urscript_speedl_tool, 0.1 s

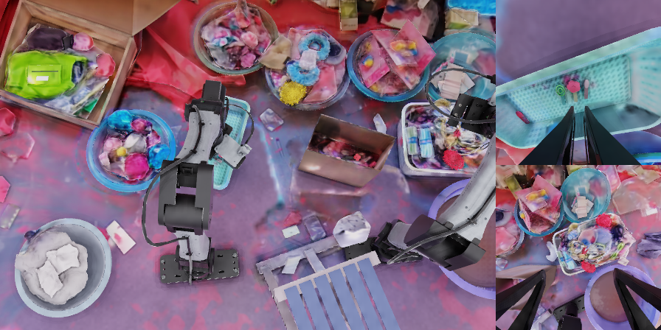R 507 874 383, 14 89 43, 94 2 -35, 98. L -77 1128 406, 0 100 3, -56 3 -83, 16. Camera 1178, 1 95 30, 100 -1 0

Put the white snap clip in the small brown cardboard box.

speedl(in_tool([0.000, 0.000, 0.000, 0.00, 0.00, 0.00]), a=5) # right
rq_move(0) # right
speedl(in_tool([0.004, 0.012, 0.014, 0.00, 0.00, 0.00]), a=5) # left
rq_move(211) # left
